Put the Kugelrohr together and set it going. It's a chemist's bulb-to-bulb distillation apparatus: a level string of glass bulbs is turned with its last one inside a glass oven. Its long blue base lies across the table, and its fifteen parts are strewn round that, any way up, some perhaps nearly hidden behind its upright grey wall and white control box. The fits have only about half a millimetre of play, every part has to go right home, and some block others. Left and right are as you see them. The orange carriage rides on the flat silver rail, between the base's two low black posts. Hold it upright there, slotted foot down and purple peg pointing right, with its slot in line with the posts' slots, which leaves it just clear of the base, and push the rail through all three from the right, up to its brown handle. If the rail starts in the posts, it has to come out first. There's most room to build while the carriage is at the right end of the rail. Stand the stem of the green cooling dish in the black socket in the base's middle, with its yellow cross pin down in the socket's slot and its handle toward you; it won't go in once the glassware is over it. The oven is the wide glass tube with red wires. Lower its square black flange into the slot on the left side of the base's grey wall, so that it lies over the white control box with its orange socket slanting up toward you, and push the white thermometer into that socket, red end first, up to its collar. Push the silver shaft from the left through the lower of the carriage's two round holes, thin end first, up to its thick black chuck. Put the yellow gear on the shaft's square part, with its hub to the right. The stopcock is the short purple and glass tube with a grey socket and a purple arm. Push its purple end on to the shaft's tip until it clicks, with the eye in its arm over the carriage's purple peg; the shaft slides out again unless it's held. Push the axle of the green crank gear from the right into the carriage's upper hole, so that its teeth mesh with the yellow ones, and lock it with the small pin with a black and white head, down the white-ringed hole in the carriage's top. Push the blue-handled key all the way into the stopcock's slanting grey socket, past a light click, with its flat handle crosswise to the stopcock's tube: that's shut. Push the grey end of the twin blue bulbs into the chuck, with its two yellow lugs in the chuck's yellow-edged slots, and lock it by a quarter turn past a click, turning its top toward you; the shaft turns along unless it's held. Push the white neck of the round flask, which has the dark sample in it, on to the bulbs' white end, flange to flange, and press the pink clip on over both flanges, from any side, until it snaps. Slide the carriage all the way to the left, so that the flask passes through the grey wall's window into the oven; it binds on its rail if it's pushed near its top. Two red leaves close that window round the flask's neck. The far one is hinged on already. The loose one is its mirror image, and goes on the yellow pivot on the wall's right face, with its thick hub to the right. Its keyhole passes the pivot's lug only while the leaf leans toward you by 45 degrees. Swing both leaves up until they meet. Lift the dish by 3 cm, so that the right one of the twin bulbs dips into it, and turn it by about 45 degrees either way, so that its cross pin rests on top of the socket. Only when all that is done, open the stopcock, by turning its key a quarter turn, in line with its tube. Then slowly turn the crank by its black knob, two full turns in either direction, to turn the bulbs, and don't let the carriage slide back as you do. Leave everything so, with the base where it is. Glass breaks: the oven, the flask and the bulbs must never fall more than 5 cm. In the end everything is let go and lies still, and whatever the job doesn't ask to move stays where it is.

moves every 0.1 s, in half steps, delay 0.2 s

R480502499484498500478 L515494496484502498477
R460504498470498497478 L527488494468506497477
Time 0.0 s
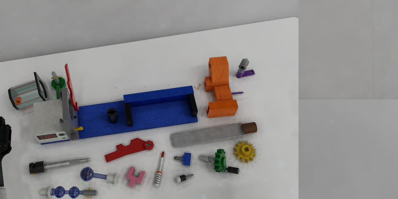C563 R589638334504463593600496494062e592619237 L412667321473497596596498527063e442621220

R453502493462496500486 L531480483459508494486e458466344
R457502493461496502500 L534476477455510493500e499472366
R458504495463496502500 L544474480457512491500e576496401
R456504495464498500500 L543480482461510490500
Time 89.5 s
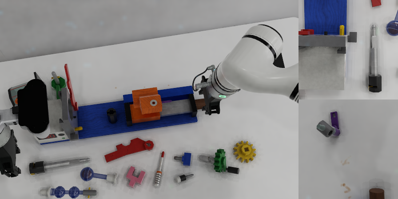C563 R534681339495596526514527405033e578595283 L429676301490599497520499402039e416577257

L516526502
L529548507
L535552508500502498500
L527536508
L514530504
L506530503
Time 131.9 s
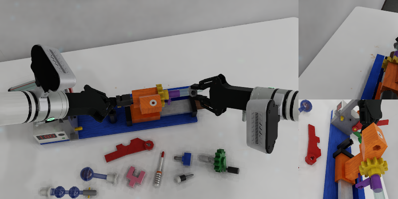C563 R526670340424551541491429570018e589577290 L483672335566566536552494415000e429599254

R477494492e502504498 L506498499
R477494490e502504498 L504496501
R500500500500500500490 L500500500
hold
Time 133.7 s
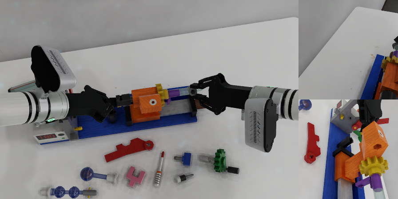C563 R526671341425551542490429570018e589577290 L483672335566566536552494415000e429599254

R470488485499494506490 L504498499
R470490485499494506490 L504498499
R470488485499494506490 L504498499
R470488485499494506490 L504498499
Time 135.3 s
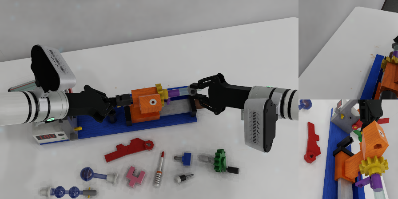C563 R526671341425551542490429569018e589578290 L483672335566566536552494415000e429599254

R467486481499492508490 L508494499
R467484481501492506490 L512492500
R467484481501494508490 L516492499501502496500
R467486481499494508490 L520490499501504494500
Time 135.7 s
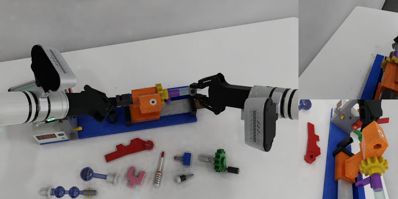C563 R526671341425551542490429570018e589578290 L483672335566566536552494415000e428599254

R467486481499494508490 L518490499
R467486481499494508490 L518490499
R466486483501492508490 L518490499
R466484483501492508490 L518490499
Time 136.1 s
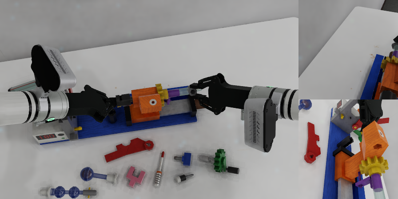C563 R526671341425551542490429570018e589578290 L483672335566566535551494414000e429599254

R467484481499494508490 L518490499
R467486481499494508490 L518490499
R466486483501492508490 L518490499
R466484483501492508490 L518490499
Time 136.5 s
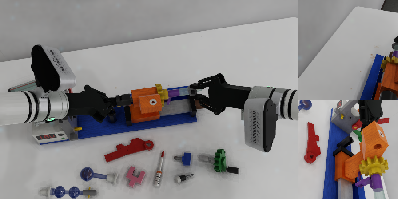C563 R526671341425551542490429570018e589578290 L483672335566566535551494414000e429599254

R467484481499494508490 L521488497
R467484481499494508490 L525486498501502494500
R467484481501494508490 L523486497501502494500
R466484483501492508490 L523488497
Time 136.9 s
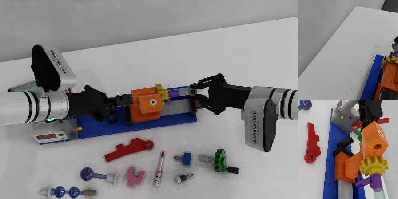C563 R526671341425551542490429570018e589578290 L483672335566566535552494415000e429599254

R466484483499494508490 L523488497
R466484483501492508490 L521488497
R466484483501494508490 L521488497
R466484483501494508490 L520488499
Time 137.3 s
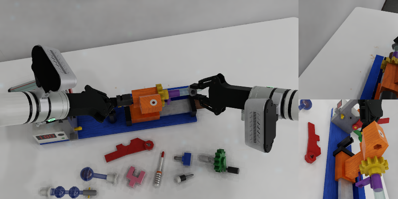C563 R526671341425551542490429570018e589578290 L483672335566566536552494415000e429600254

R466484483499494508490 L520488499
R466484483499494508490 L521488497
R466484483499494508490 L521488497
R466484483499492508490 L525486498501504494500
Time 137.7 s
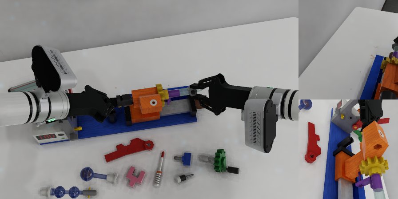C563 R526671341425551542490429569018e589578290 L483672335566566536552494415000e429600254

R466484483499492508490 L527484498501504494500
R466484483501492508490 L529484496499504494500
R466484483501494508490 L531482497499504492500
R467484481501494508490 L531484497501504494500
R467484481501494508490 L529484496501504494500
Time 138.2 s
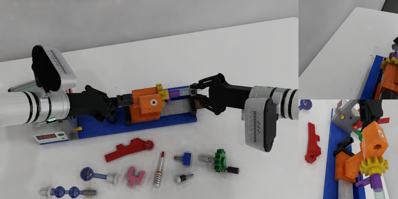C563 R526671341425551542490429570018e589577290 L484672335566566536552494415000e429600254

R466484483499494508490 L529484496501504492500
R466484483499494508490 L529484496501504492500
R466484483501492508490 L529484496499504492500
R466484483501492508490 L529484496499504494500
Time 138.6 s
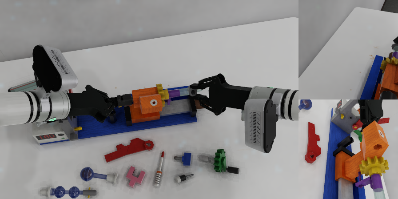C563 R526671341425551542490429570018e589577290 L484672335566566536551494414000e429600254

R466484483501494508490 L529482496499504494500
R466484483499494508490 L527482496501504494500
R466484483499494508490 L527484496501504494500
R466484483501492508490 L527484496501504494500
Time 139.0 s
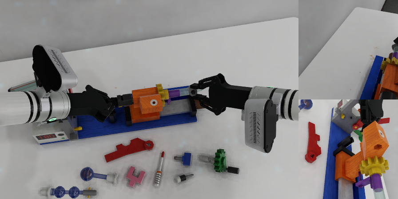C563 R526671341425551542490429569018e589577290 L484672335567566535552493415000e429600254

R466484483501492508490 L527482496501504492500
R466484483501494508490 L527482496501504492500
R466484483499494508490 L527484496499504492500
R466484483499494508490 L527484496499504492500
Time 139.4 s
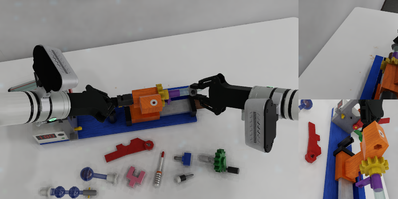C563 R526671341425551542490429569019e589577290 L484672335566566536551494414000e429600254

R466484483501492508490 L529482496499504494500
R466484483501492508490 L527482496501504494500
R466484483501494508490 L527482496501504494500
R467484481499494508490 L527484496501504494500
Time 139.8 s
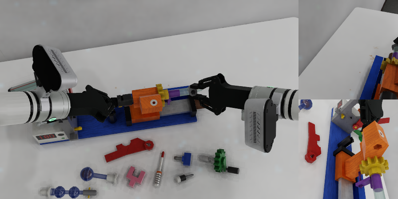C563 R526671341425552542490429569018e589577290 L484672335567566535552493415000e429600254

R466484483499494508490 L527484496501504494500
R466484483499492508490 L527482496501504492500
R466484483501492508490 L527482496501504492500
R466484483501492508490 L527484496499504492500
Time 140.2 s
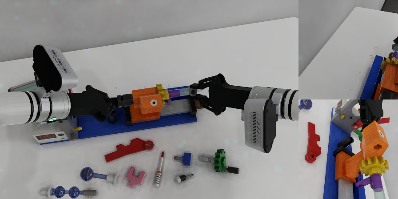C563 R526671341425552542490429570018e589577290 L484672335566566535552494415000e429600254

R466484483501494508490 L527484496499502492500
R466484483501494508490 L527482496501504494500
R466484483498494510490 L527482496501504494500
R466484483499494508490 L527484496501504494500
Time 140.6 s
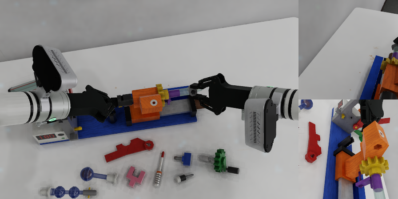C563 R526671341425552542489429569019e589577290 L484672335567566535552494415000e429600254

R466484483501494508490 L527484496501504494500
R466484483501494508490 L527482496501504494500
R466484483501494508490 L529482496499504492500
R469484481499494508490 L531482497499504492500
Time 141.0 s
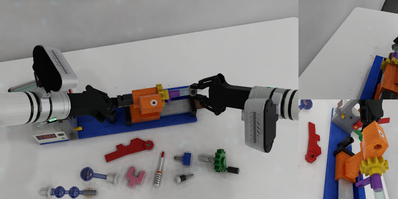C563 R526671341425552542490429569019e589577290 L484672335566566536552494415000e429600254

R469484481499494508490 L531482497499504492500
R468484483499492508490 L529482496501504492500
R468484483499492508490 L531482497501504492500
R468484483501492508490 L531482497501504492500
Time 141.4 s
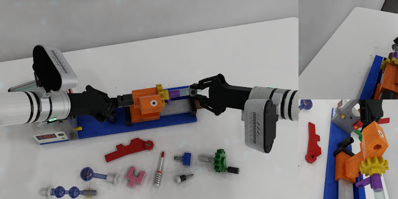C563 R526671341425552542490429570019e589577290 L484672335567566535552494415000e429600254

R468484483501494508490 L529482496501504492500
R468484483501494508490 L529482496501504492500
R468484483501494508490 L529482496499504492500
R468484483501494508490 L529482496499504492500
